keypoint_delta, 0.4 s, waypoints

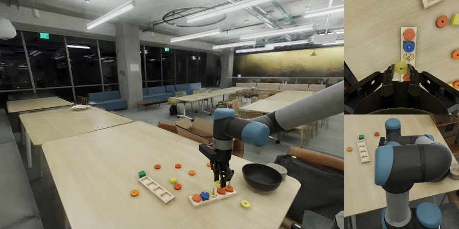R 191 442 602, 0 100 0, -34 0 94, 34. Camera 539, 0 25 97, 100 1 0

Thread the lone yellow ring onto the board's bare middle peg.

R484523522487501532510501468
